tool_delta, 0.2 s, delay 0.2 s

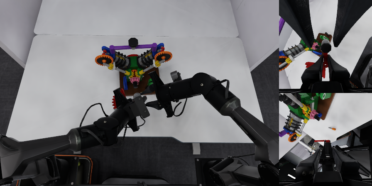R 32 614 238, -71 70 8, 42 50 -76, 38. L -14 664 238, 29 71 64, 43 50 -75, 12. Camera 849, 1 92 39, 100 -2 0

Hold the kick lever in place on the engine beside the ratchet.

R502505516498499500501 L500500500500500500488
